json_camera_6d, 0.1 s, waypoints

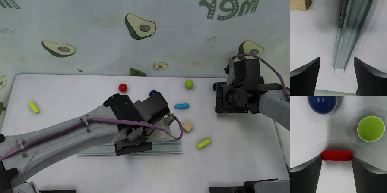R 282 41 759, 0 3 100, 100 2 0, 51. L -73 130 655, 1 34 94, 17 93 -33, 59. Camera 729, 1 -39 -92
{"right": {"position": [0.282, 0.041, 0.759], "rotation": [0.025, -0.999, 0.033, 1.000, 0.025, 0.002], "gripper": 0.051}, "left": {"position": [-0.073, 0.130, 0.655], "rotation": [0.985, -0.163, 0.052, 0.171, 0.928, -0.331], "gripper": 0.059}}

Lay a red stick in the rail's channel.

{"right": {"position": [0.282, 0.039, 0.756], "rotation": [0.025, -0.999, 0.023, 1.000, 0.025, 0.014], "gripper": 0.011}, "left": {"position": [-0.080, 0.097, 0.653], "rotation": [0.910, -0.411, 0.046, 0.411, 0.887, -0.208], "gripper": 0.055}}
